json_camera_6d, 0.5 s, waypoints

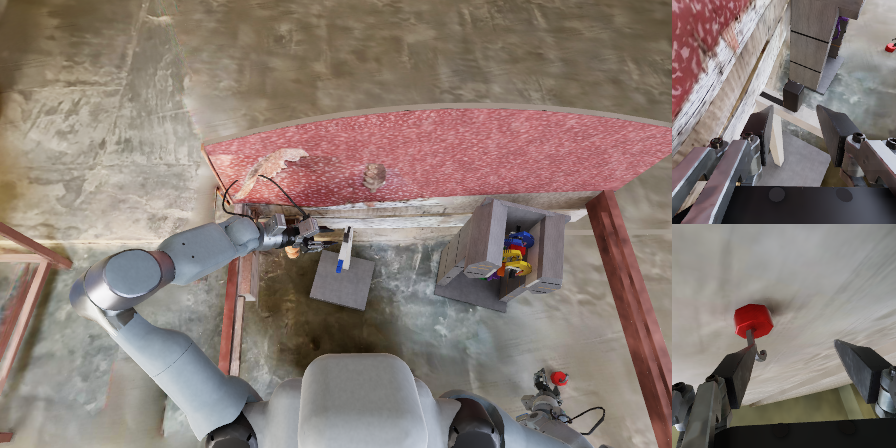R 739 534 1365, 51 -19 84, -56 -82 15, 69. L -9 38 1164, 79 3 61, 27 88 -39, 38. Camera 1549, 0 -40 -91
{"right": {"position": [0.739, 0.534, 1.365], "rotation": [-0.657, 0.546, 0.519, -0.559, -0.815, 0.151], "gripper": 0.069}, "left": {"position": [-0.009, 0.038, 1.164], "rotation": [0.549, -0.473, -0.689, 0.271, 0.880, -0.389], "gripper": 0.038}}

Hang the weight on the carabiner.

{"right": {"position": [0.776, 0.568, 1.380], "rotation": [-0.579, 0.658, 0.481, -0.573, -0.749, 0.334], "gripper": 0.070}, "left": {"position": [-0.009, 0.038, 1.164], "rotation": [0.549, -0.473, -0.689, 0.271, 0.880, -0.389], "gripper": 0.036}}
